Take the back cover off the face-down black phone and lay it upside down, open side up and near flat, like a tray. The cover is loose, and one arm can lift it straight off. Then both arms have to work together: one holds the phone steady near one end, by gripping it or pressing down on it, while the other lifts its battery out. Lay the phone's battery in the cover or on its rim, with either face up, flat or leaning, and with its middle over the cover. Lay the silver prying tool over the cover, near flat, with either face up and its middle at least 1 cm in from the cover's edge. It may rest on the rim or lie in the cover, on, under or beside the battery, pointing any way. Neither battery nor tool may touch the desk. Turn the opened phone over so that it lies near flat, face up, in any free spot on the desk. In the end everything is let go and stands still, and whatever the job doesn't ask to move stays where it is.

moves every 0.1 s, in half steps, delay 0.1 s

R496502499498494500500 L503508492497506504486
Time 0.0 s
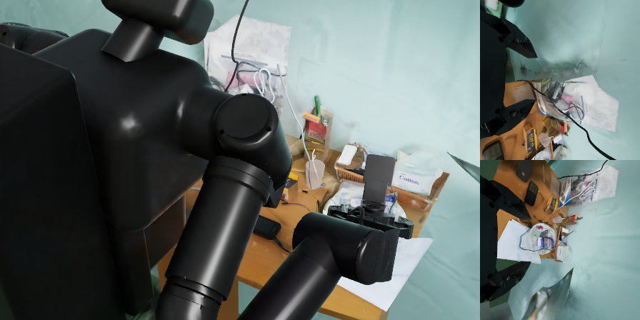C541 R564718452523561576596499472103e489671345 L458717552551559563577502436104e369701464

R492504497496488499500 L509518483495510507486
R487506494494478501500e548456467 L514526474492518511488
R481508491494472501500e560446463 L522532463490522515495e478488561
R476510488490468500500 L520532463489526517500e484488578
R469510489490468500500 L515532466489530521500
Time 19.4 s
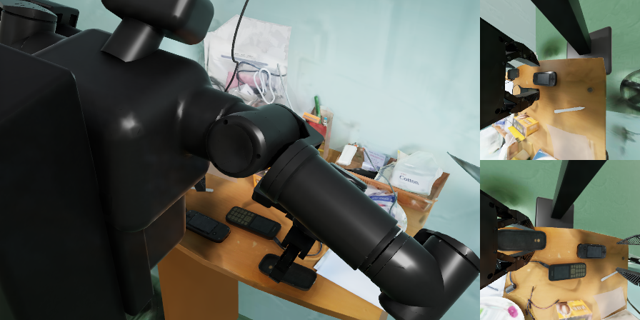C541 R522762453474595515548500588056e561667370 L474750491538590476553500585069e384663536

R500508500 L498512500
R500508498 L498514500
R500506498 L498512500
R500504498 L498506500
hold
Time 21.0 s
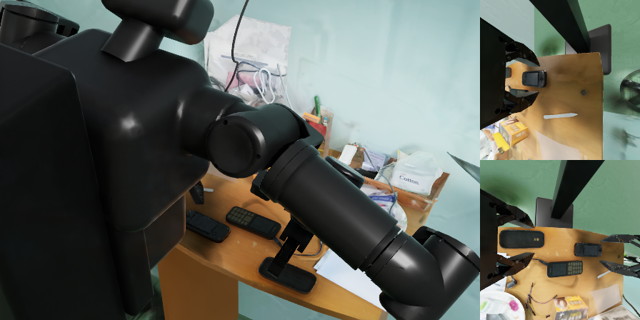C541 R519756456474595515549500587067e560670373 L472760492538590477553500585069e384666535

R441484552503498507480 L498512500
R443496554501498508480 L500510498
R445502556501500508484 L500510498
R466500535501500504494 L500506500
R464502535501498506500 L500504502
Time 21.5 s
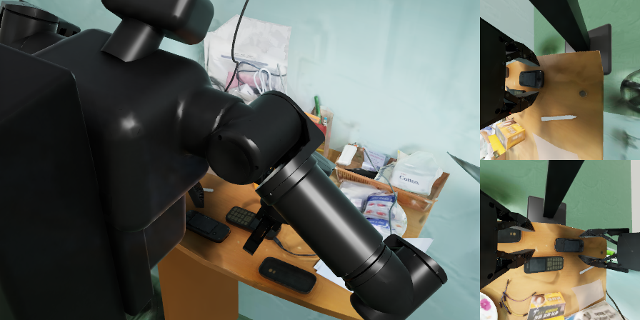C541 R506755468469593517548501587048e554686383 L472763491538590476553500585069e384667534

R459506544501500508500 L500504500
R449506555500500510500 L500504500
R469502532
R468494534501500504500 L500502502500502500467
R457490540501502506500 L500500502500502500467
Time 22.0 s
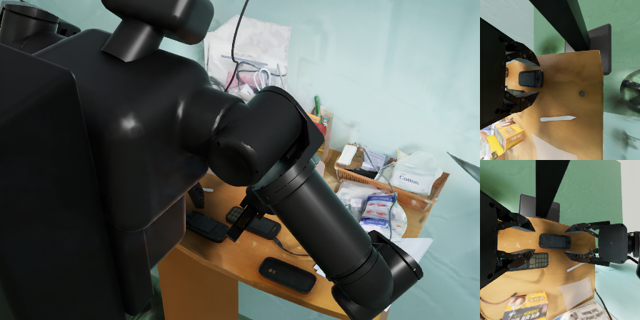C541 R497756478464592518549503587048e550694393 L472763491537590476553500584063e384667534

R444486550501500508500 L500500502502500500474
R467492531 L500500502502500500487
R470486526504502501500 L500500502500500500487
R466484521504506499500 L500500502500500500487
R456480522504504501500
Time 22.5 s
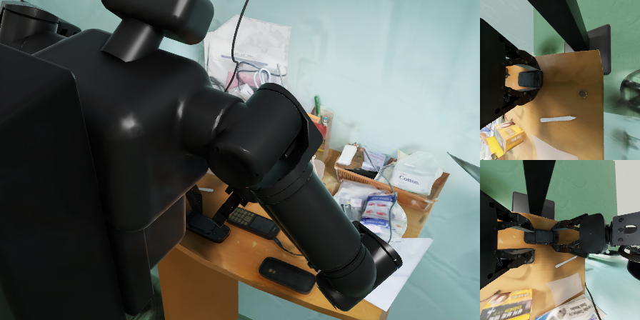C541 R487753487462590521551502586048e545699402 L472763491537590476554501584049e384667534

R465484519502504500500
R472486514
R476488510502502500500
R489494506e479512505
R494504501e477512490
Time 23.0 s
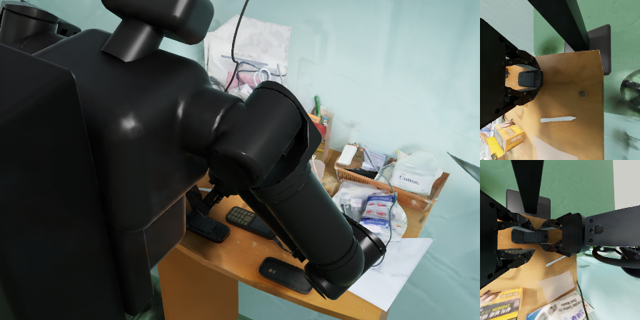C541 R482749491464590525553498585048e541702408 L472763491537590476554500584049e384667534

R495514493
R499514494
R500512498
R500512500
R500512498e482508487
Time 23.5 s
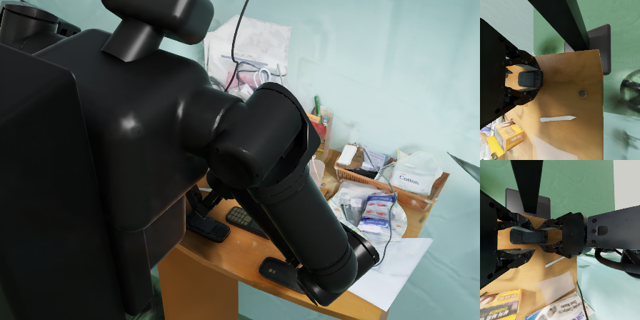C541 R481752490463590524553500585048e538704406 L472763491537590476554500584049e384667534

R500512498e480508485
R497508493
R499502496
hold
hold
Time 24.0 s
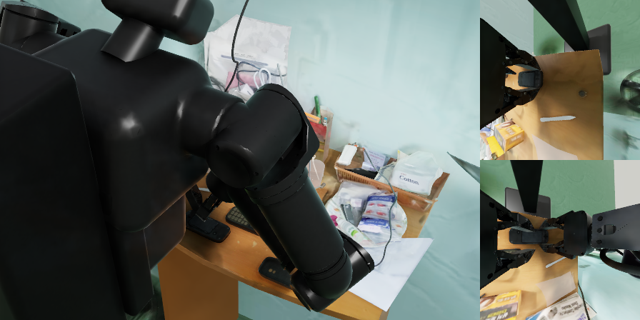C541 R481754490463590524553499585048e536704404 L472763491537590476554500584049e384667534

R493512491
R490520486498498500500
R488524484
R492516489
R495516493
R498516498
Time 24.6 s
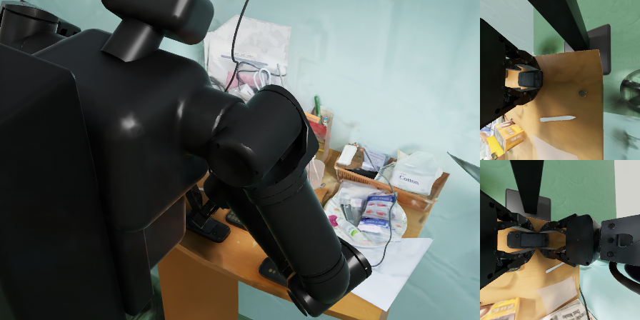C541 R479758488463590523552500585048e534705402 L472763491537590476554500584049e384667534

R500516500
R500512500e488504488
R500512500e488502488
R498512498
R500510498
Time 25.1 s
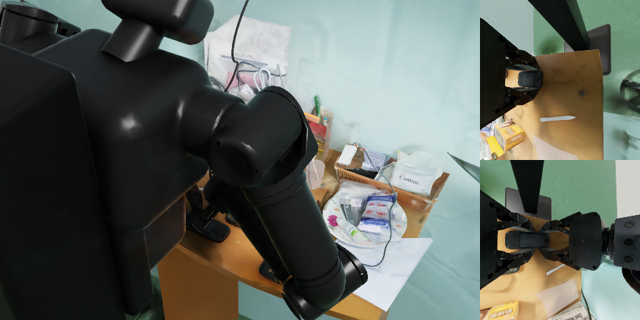C541 R479761487463590522552500585048e532705400 L472763491537590476554500584049e384667534

R502504502502500500476
R502500500502500500476
R502500500500500500482
R500500500500500500488
R500500500500500500488
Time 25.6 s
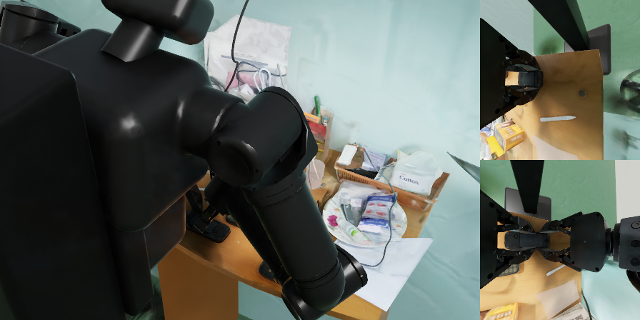C541 R479761488463590523552500585037e533705399 L472763491537590476554500584049e384667534

R500500500500500500488
hold
R500484500
R500468500
R526468488499496506490
R551480473496492512490
R569488470494496511490
R568494468496496510490
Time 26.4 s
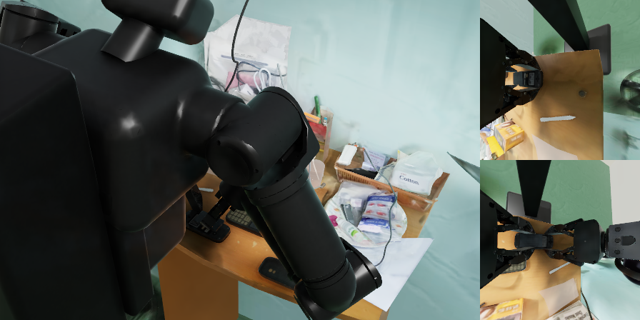C541 R486755483455587519549506587037e539701394 L472763491537590476554500584049e384667534

R568500464499496508490
R566506464499498506490
R565504461
R565502458502504498490
R557498458505504497490
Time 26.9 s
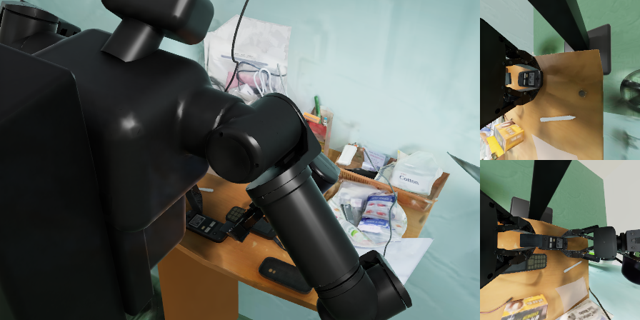C541 R501755474451585518546508588037e545692380 L472763491537590476554500584049e384667534

R554494452505502493490
R553488447504502490490
R548488449504504490490
R548492451504502490490
R551496445502500490490
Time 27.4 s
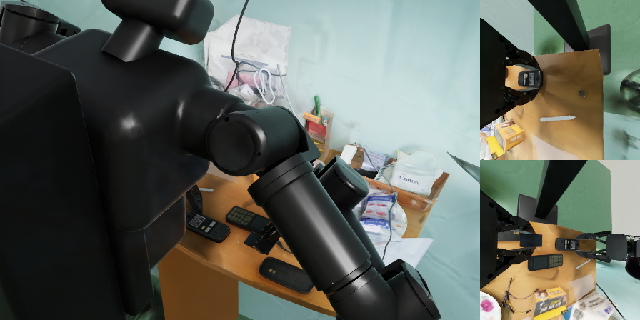C541 R514752463457587523548501588037e549679366 L472763491537590476554500584049e384667534

R549498447499500492490
R542510454
R536518463496498497490
R533522469
R526516476
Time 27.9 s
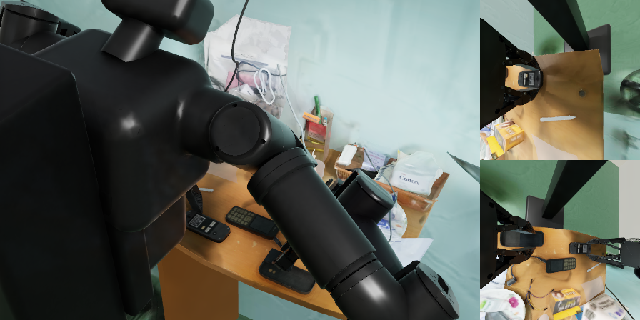C541 R524754453460589521547500588037e550668359 L472763491537590476554500584049e384667534

R521512481498500498490
R514508490
R507510497
R504514501
R502514500
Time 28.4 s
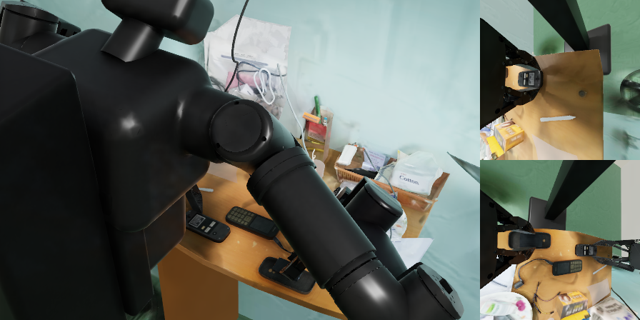C541 R526757450461590520547501588037e549667357 L472763491537590476554500584049e384667534

R502512502
R502512502
R502512502
R502510502
R501506504
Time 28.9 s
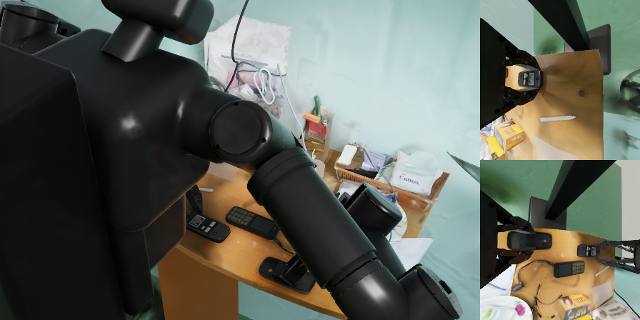C541 R526760450461590520547501588037e549668358 L472763491537590476554500584049e384667534

R501502504
hold
hold
hold
R502500502502500498514
R500498502500500500505
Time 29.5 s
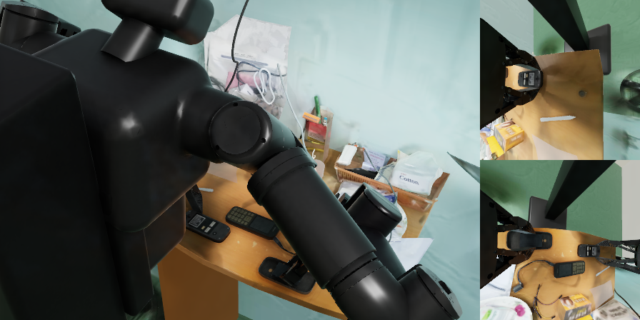C541 R527760451461590521547500588038e549668358 L472763491537590476554500584049e384667534

hold
R498496500
R496478497
R498460498
R482466522502498500500
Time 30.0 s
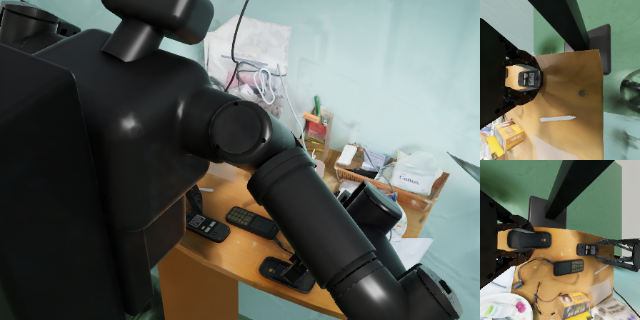C541 R527756451461590521547500588042e550669359 L472763491537590476554500584049e384667534

R463480543
R453484557504496503500
R465484545504496503500
R466490547504496503478
R457496554504496503478
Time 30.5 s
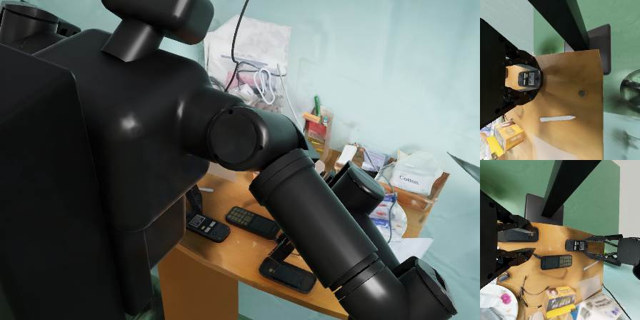C541 R519753462460589522546499589037e551675365 L472763491537590476554500584049e384667534

R450496563504496503483
R465496543502498502494
R465496543504496501500
R460502548
R449500557
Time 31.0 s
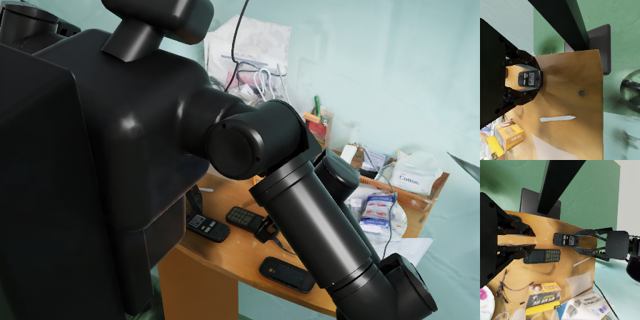C541 R509753474460588524544496590021e549687376 L472763491537590476554500584049e384667534

R463498541502496502500
R465496541502494500500
R462500549499494496500
R448498559500494498500
R463496543
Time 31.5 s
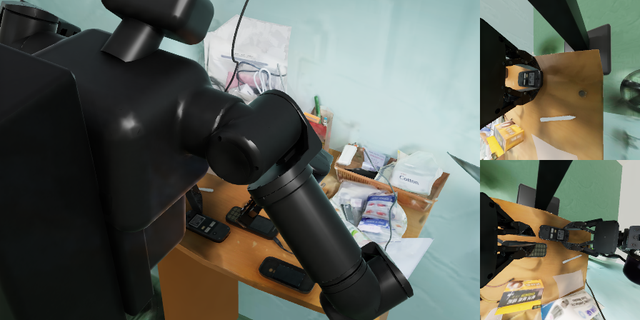C541 R499753487460589523541495591021e545696391 L472763491537590476554500584049e384667534

R467496541498494498500
R464498549497492493500
R452496561497490493500
R467498541497494495500
R471498544497492493500
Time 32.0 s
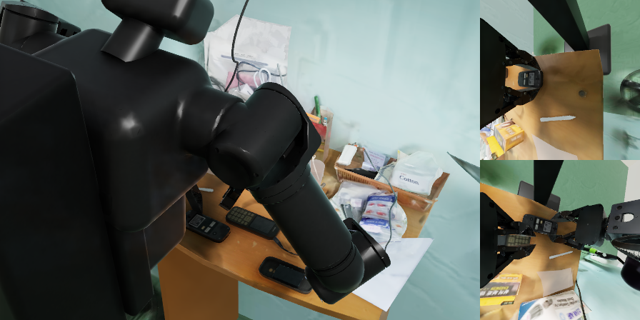C541 R491753499463591520536495593021e541702410 L472763491537590476554500584049e384667534

R468502552493488491500
R460500565493486491500
R475498545495490493500
R476500539495490493500
R474506536495490493500
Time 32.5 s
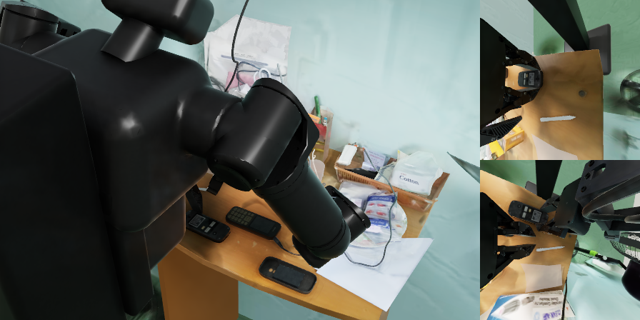C541 R483754510468594512528498596021e537701428 L472763491537590476554500584049e384667534

R472502538497490495500e496478568
R479504529495492495500e501476559
R489500529499496494500
R485500518498496498500
R486502510
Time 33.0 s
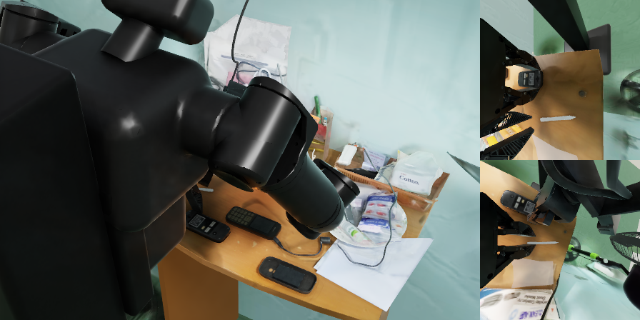C541 R478754517470595508522499598021e535698440 L472763491537590476554500584049e384667534

R487500508498498498500e504484527
R487500506e508482526
R494498511500498498500
R495500507
R493500507500498500500
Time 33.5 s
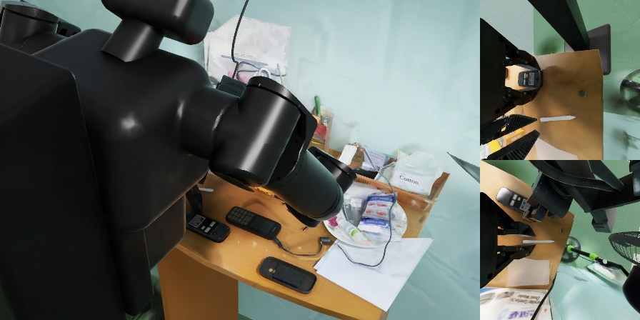C541 R475755519471595506521500598021e535695445 L472763491537590476554500584049e384667534

R491500507500496498500
R493500505e503488517
Re506490511
hold
hold
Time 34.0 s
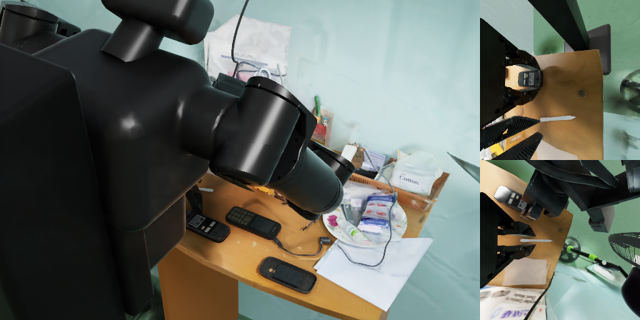C541 R474754520471596506519500598021e535694447 L472763491537590476554500584049e384667534

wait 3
R500514500
R500526500
R500528498
R498524498
R498520500
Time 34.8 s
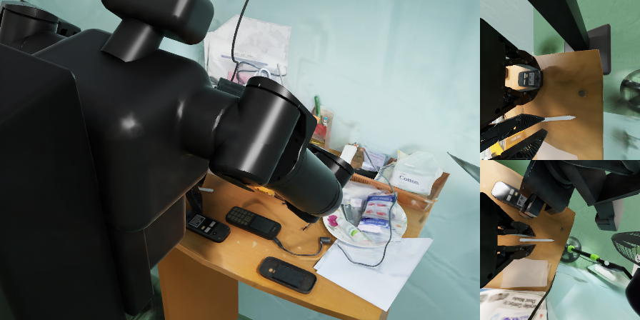C541 R475759520472596506519499598021e534695446 L472763491537590476554500584049e384667534

R498516498
R498512498
R498512500e505494505
R498510500e505494507
R506508501
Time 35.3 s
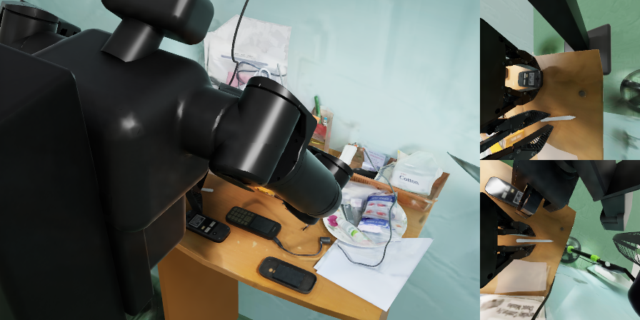C541 R474762520471596506519500598021e534695446 L472763491537590476554500584049e384667534

R504510501
R500510498
R498506498
R498504498
R498504498
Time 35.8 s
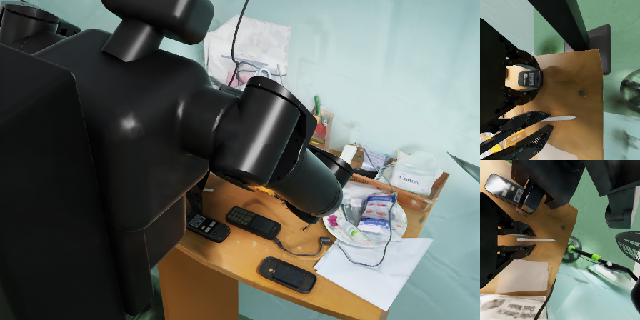C541 R474763521471596506519499598021e534695446 L472763491537590476554500584049e384667534

R498504498
R498504498
R498504498
R498504498
R500504498
R500502498
R501502496
R501504496
R501504496
R501502496
R500502498498500500479
R501502496498500500479
R503502496498500500486
R503500496498500500493
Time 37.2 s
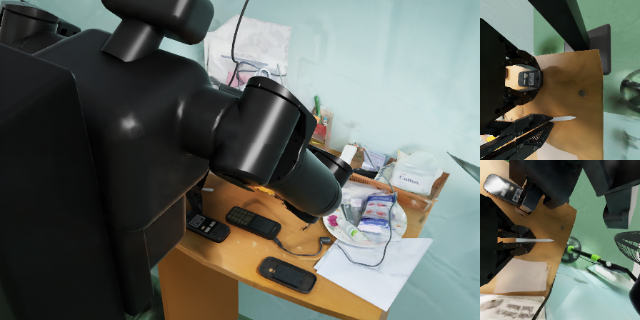C541 R474763521471596506519499598007e534695446 L472763491537590476554500584049e384667534

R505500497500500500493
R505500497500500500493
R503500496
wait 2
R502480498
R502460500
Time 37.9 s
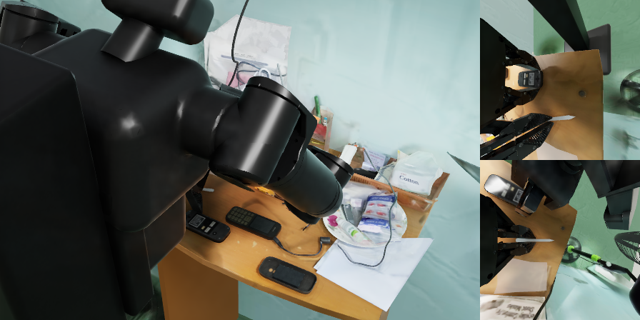C541 R474762520471596506519500598008e536695445 L472763491537590476554500584049e384667534

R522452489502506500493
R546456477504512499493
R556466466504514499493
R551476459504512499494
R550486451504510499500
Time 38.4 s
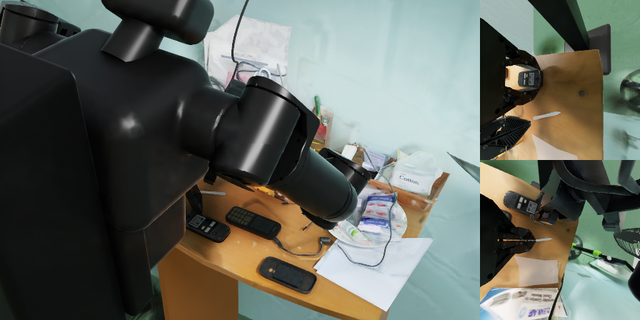C541 R484754514473596511528496596000e542694440 L472763491537590476554500584049e384667534

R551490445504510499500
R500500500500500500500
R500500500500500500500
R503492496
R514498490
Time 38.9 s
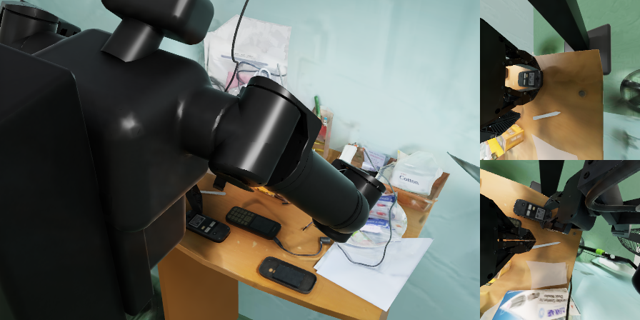C541 R489754508474596513531496595000e546694434 L472763491537590476554500584049e384667534

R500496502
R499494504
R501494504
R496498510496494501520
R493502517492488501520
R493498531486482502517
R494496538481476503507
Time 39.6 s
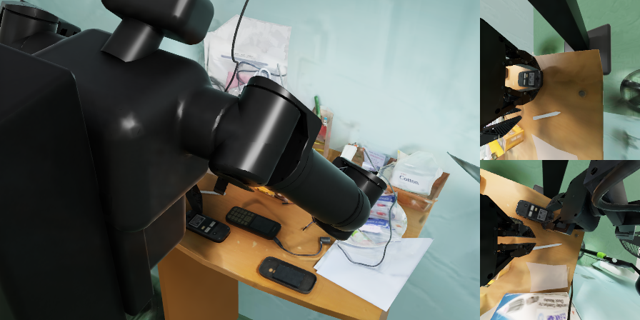C541 R487755509472596504524503597017e546693437 L472763491537590476554500584049e384667534

R490502539493482493500
R487510532505490483500
R473516516507490483500
R477514517506492485500
R485508516506496489500
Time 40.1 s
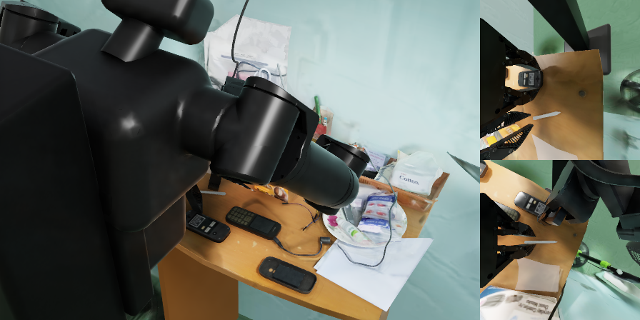C541 R483758516482598501513502599019e541690448 L472763491537590476554500584049e384667534

R493510509505498495500
R499512506e501494506
R500514502e503494505
R506510503
R504508503
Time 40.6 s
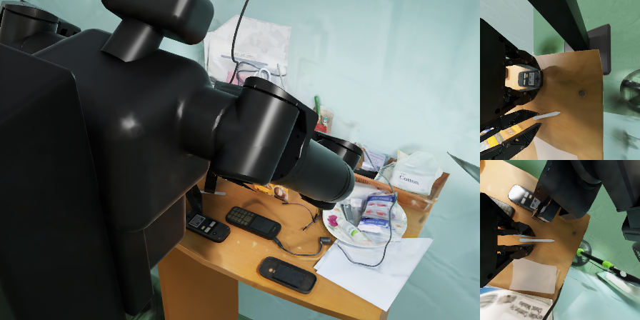C541 R482761517484599503512499599019e540690450 L472763491537590476554500584049e384667534

R502508502
R500510502
R498508502
R498502502
hold
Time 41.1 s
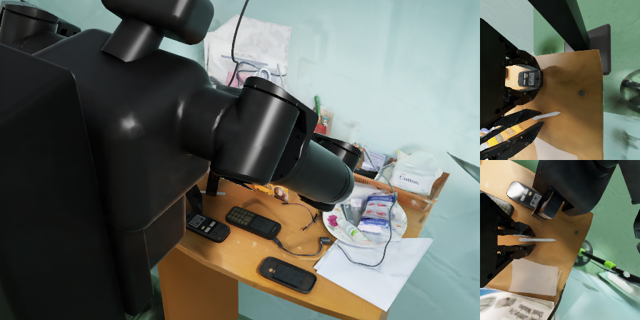C541 R483763517485599503513499599019e539690449 L472763491537590476554500584049e384667534

hold
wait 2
R498498502500500500480
R498496502500500500480
R500498502500500500487
R502498500500500500493
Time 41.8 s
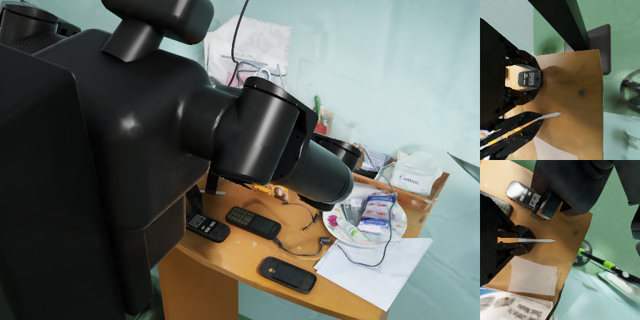C541 R482763517484599503512499599008e539690449 L472763491537590476554500584049e384667534

R502498500500500500493
R502498500500500500493
R502496500
R500492500
R500488502
R500486500
R500470500
R502454500
